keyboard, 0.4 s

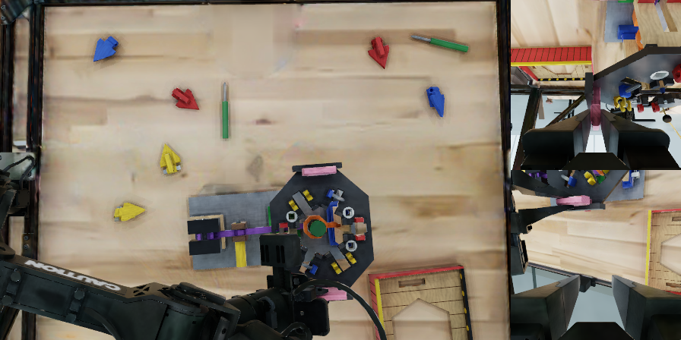R 150 596 -218, -41 91 5, 91 41 4, 33. L 67 662 -139, 71 70 5, -7 0 100, 10. Camera 870, -3 100 5, 100 3 0

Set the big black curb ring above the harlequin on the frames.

L> f5 x10
